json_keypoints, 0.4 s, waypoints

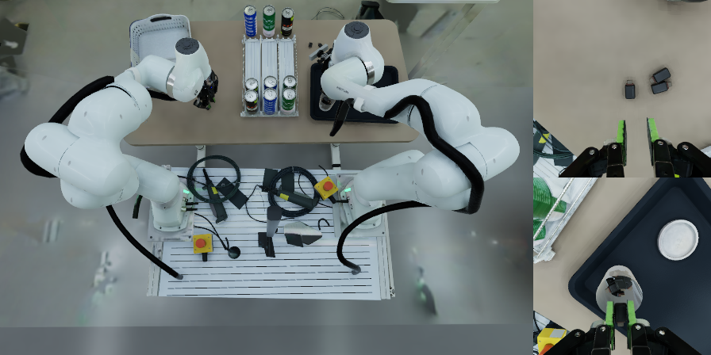R 360 -253 112, 0 0 -100, 64 -77 0, 14. L 347 228 65, 0 0 -100, 84 -54 0, 28. Camera -242 6 1151, 24 0 -97, -1 -100 0
{"right": {"points": [360.0, -253.5, 232.0, 349.4, -240.4, 112.0, 370.9, -266.3, 112.0]}, "left": {"points": [346.6, 228.5, 185.0, 366.8, 215.5, 65.0, 326.7, 241.0, 64.9]}}

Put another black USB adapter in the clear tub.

{"right": {"points": [371.3, -259.6, 214.9, 365.2, -251.6, 94.9, 378.0, -266.9, 94.9]}, "left": {"points": [353.9, 245.0, 168.4, 373.9, 232.0, 48.4, 334.2, 257.6, 48.3]}}
